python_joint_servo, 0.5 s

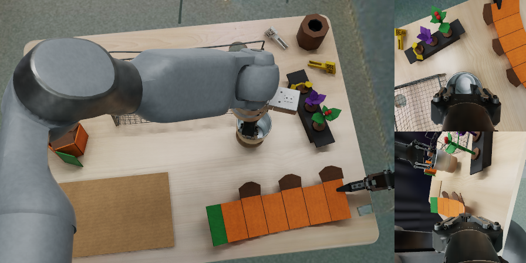R joints -15 28 -87 62 94 -18 -65, 290 -293 45, 1 87 -50, 18 -49 -85, 2. L joints 166 90 -85 -69 -47 36 33, 446 -120 62, 5 -15 -99, -94 33 -9, 37. Camera 100 46 1077, 33 -4 -94, -11 -99 0
right.servo_j([-0.257, 0.492, -1.521, 1.087, 1.649, -0.313, -1.134])
right.gripper.move(0.002)
left.servo_j([2.902, 1.576, -1.490, -1.196, -0.818, 0.624, 0.580])
left.gripper.move(0.037)

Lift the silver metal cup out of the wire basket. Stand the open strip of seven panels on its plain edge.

right.servo_j([-0.306, 0.364, -1.484, 1.270, 1.629, 0.031, -1.024])
right.gripper.move(0.000)
left.servo_j([2.683, 1.494, -1.444, -1.415, -0.980, 0.640, 0.535])
left.gripper.move(0.056)
